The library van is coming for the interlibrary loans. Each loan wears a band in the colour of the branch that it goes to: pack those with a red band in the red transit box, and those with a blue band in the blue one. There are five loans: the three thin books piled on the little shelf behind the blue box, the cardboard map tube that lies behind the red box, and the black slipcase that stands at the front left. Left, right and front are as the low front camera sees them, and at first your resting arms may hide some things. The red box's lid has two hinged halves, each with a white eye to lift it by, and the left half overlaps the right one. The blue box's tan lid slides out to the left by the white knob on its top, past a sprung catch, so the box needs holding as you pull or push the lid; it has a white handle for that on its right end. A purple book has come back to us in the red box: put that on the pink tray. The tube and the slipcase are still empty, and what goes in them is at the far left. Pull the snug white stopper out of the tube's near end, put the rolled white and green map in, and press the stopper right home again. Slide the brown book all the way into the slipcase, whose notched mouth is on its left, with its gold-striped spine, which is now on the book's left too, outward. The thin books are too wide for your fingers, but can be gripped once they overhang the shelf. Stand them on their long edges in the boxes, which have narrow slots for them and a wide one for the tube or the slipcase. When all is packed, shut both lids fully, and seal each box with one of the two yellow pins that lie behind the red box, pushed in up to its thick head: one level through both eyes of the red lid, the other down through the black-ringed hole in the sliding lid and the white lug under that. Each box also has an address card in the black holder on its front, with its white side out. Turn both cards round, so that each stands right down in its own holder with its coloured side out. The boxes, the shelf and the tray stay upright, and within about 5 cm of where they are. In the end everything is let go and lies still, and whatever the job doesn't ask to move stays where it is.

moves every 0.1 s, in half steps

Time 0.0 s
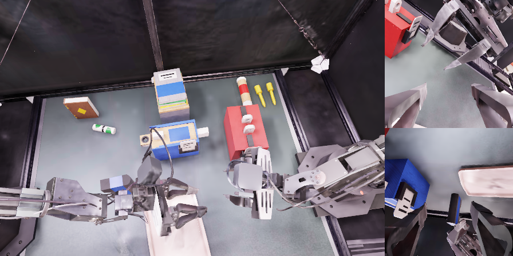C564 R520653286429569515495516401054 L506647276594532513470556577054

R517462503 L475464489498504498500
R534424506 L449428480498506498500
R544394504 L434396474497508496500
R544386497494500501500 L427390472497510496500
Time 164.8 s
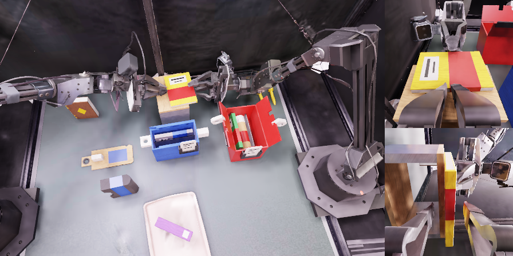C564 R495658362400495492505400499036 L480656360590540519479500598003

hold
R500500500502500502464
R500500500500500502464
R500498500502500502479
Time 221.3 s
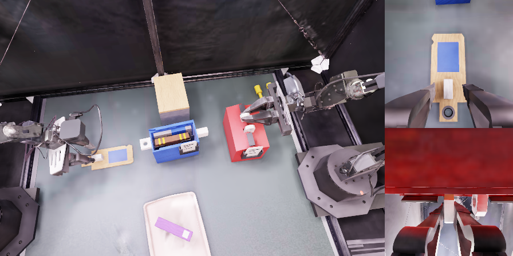C564 R533650332403517486515501401010 L428670312550586509482500598032

hold
hold
hold
R500500500500500500513
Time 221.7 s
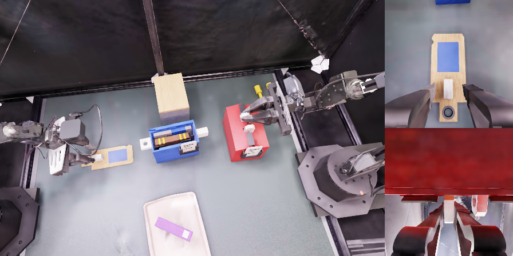C564 R533650332402517486515501401010 L428670312550586509482500598032

R500500502502502502513
R502502498500500500508
R500502492
R500502492
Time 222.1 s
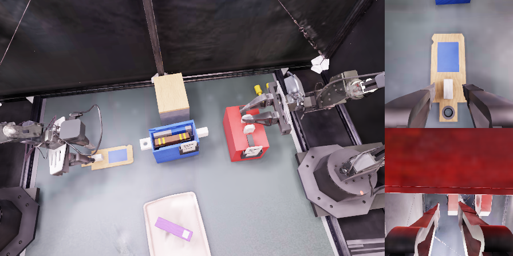C564 R533650333402517487513502401022 L428670312550586509482500598032

R501500494
R502462500504496497500
R505424503505492493500
R510432520518484486500
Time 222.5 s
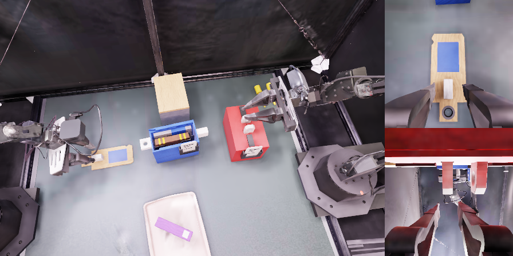C564 R534643332403519483518501402022 L428670312550586509482500598032

R517458533527478480500
R520484539530474478500
R518494541530472478500
R518500541528472476500
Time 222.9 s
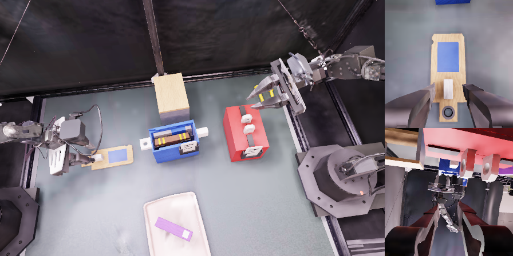C564 R537640337409533474532512406022 L428670312550586509482500598032

R518502541528472476500
R519502543528472476513
R519502545526474476513
R519502543526474476507
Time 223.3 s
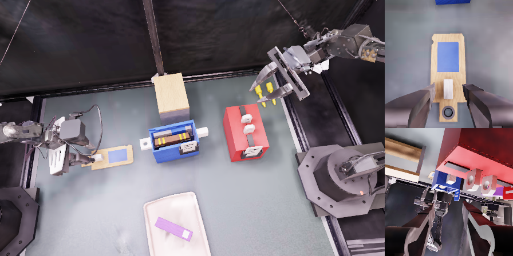C564 R541642344423553465552520417034 L428670312550586509482500598032

R516500542528472478500
R514500540528472478500
R514500540528470476500
R514498540528470476500
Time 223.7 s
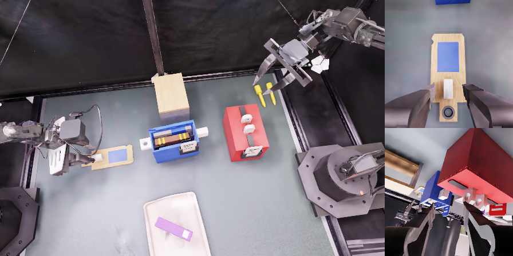C564 R546643350438569462568522430034 L428670312550586509482500598032

R514498540528470478500
R514498540528472478500
R514498540528472478500
R512498542528470478500
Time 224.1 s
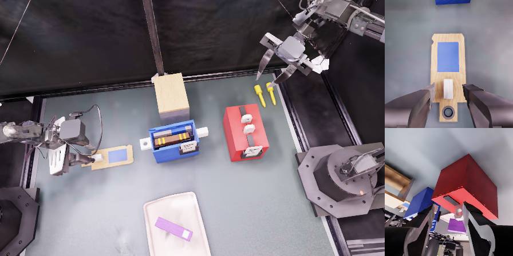C564 R550644356456582464581520446034 L428670312550586509482500598032

R512498542528468478500
R511498543528468478500
R511498543529468480500
R511500543529468480500
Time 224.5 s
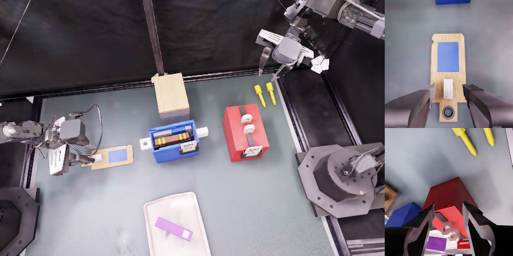C564 R553646363475592470592514464034 L428670312550586509482500598032

R511504545529468480500
R509510543529466482500
R509514543529466484500
R506524542526464485500
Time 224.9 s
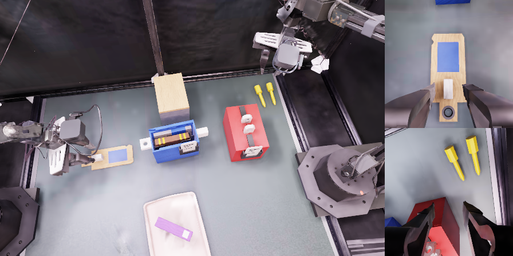C564 R557650369491598480599506484034 L428670312550586509482500598032

R502534542524462487500
R497550537518460490500
R496560529513464495500
R496556519510470498500
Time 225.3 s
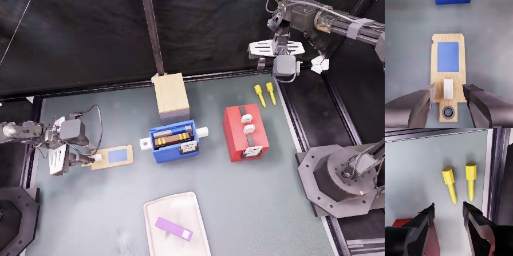C564 R558658374500599487600501504034 L428670312550586509482500598032

R493548516506474499500
R492540512504478501500
R491534508504482501500
R491526506504486501500
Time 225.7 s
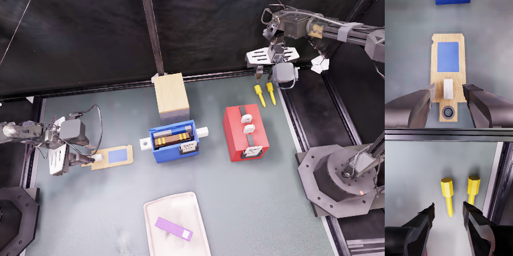C564 R558668376502599488599500516034 L428670312550586509482500598032

R491520506504488501500
R489516506504488501500
R491512506502488502500
R491512506502490502500
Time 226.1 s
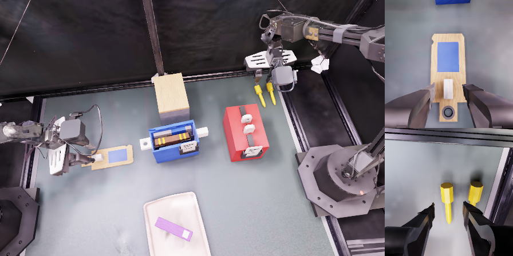C564 R558671376503599488598500521034 L428670312550586509482500598032

R491512506504490501500
R491510506504490501500
R491502504504492501500
R491498504504494501500
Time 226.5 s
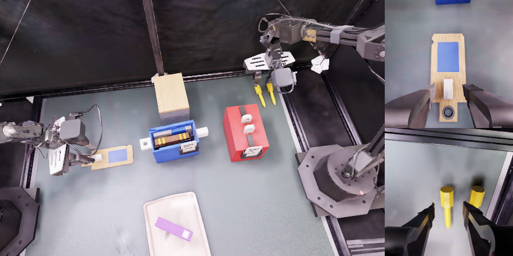C564 R558673376503599489597500523034 L428670312550586509482500598032

R491494504504494501500
R491494504
R492494502
R491494504
R493494504
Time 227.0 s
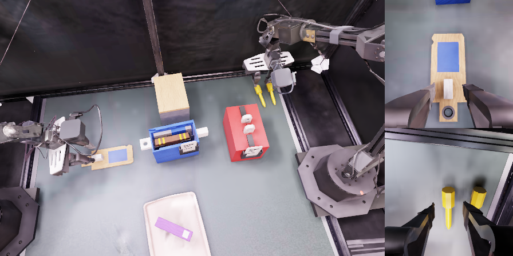C564 R557674376503599489597500525034 L428670312550586509482500598032

R496494503
R496494503
R498496502
R498494502
R498496502
hold
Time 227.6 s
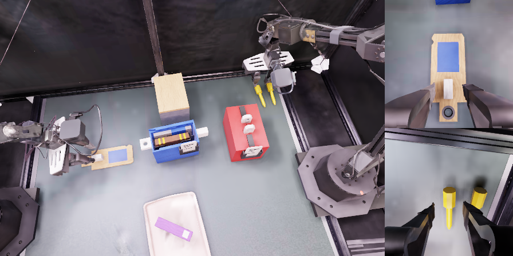C564 R557673376503599490597500526034 L428670312550586509482500598032

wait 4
R500512502
R498524502
R502532500
R503530495
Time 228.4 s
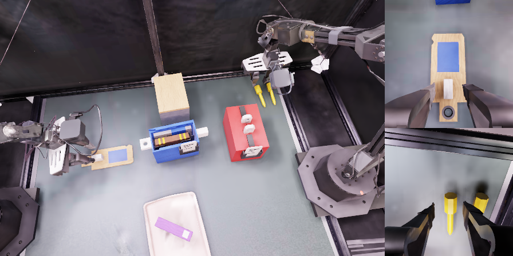C564 R556674378502600492597500526034 L428670312550586509482500598032

R505530493
R505528493
R505530493
R505530493
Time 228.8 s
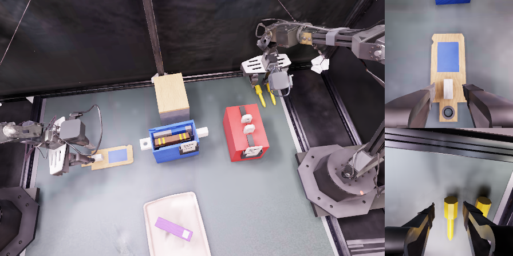C564 R556677378502600492597500526034 L428670312550586509482500598032

R506532491493500497500
R506528491
R507522493
R507518493
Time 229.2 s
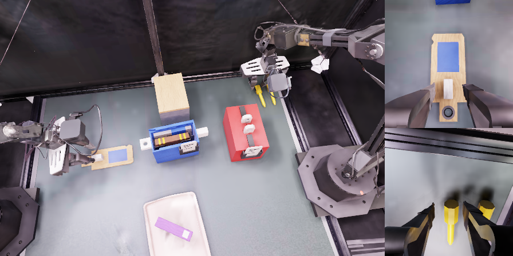C564 R556680378502600492597500526034 L428670312550586509482500598032

R505514493
R507514493
R507514493
R507514493
R505510493
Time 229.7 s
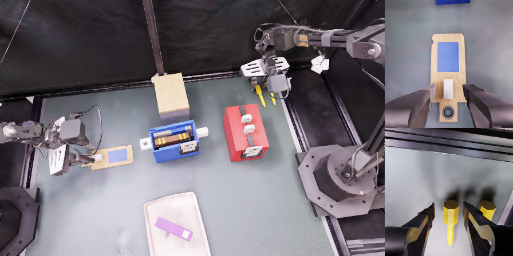C564 R556681377503599490596500526034 L428670312550586509482500598032

R505506497
hold
hold
hold
hold
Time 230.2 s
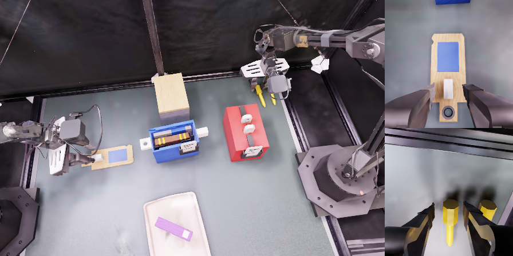C564 R556682377503599490596500526034 L428670312550586509482500598032

R500498502500502500475
R500498502500502502475
R500500502502500502486
R500500502502500500493
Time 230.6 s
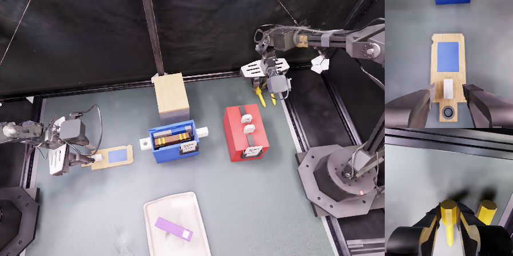C564 R556682377503599490597500526017 L428670312550586509482500598032

R500498502502500500493
R500498500500500500493
R502454500
R500408500
